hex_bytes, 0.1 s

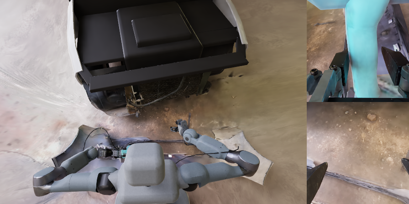R 169 1260 544, -20 77 60, 95 1 31, 97. L -239 1327 332, 86 48 14, -1 30 -95, 43. Camera 1652, -2 85 53, 100 2 0

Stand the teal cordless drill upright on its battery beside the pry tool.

8287DB7D77FF80D7E606F8147D283582D81D7F4FFF
